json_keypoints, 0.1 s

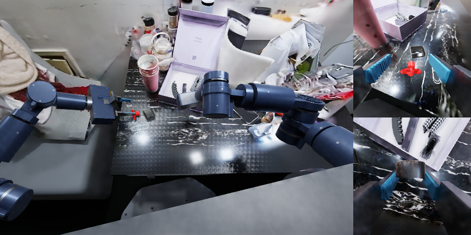R 518 -179 92, 34 1 -94, 3 -100 0, 42. L 578 90 76, 10 -81 -58, -99 -12 1, 69. Base. Head -12 62. Camera 152 -16 705, 47 -12 -88, -21 -98 2
{"right": {"points": [477.0, -179.8, 204.6, 517.2, -147.6, 91.8, 519.0, -209.8, 91.9]}, "left": {"points": [566.2, 187.5, 145.4, 533.7, 84.5, 76.7, 622.4, 95.6, 76.1]}, "base": [0.0, 0.0, 0.000], "head": [-0.207, 1.083]}

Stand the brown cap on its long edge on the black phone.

{"right": {"points": [477.0, -180.0, 209.9, 517.5, -151.1, 97.2, 519.2, -206.7, 97.3]}, "left": {"points": [566.0, 187.5, 145.1, 533.6, 84.3, 76.6, 622.1, 95.5, 75.9]}, "head": [-0.207, 1.081]}
